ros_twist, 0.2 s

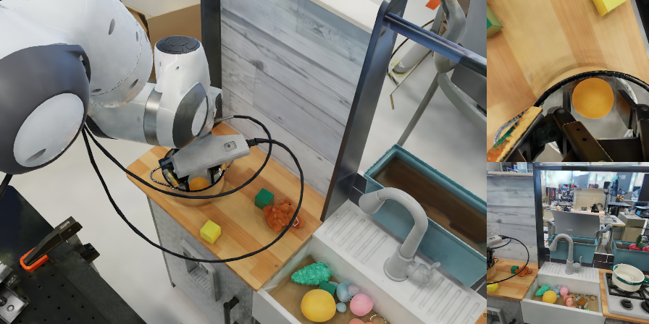R 603 135 196, -4 -10 -99, -94 34 0, 50. Camera 255 -349 1078, 41 42 -81, 71 -70 0

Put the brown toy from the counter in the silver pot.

twist: {linear: {x: 0.005, y: -0.007, z: -0.002}, angular: {x: -0.02, y: -0.02, z: 0.01}}
gripper: {position: 0.050}
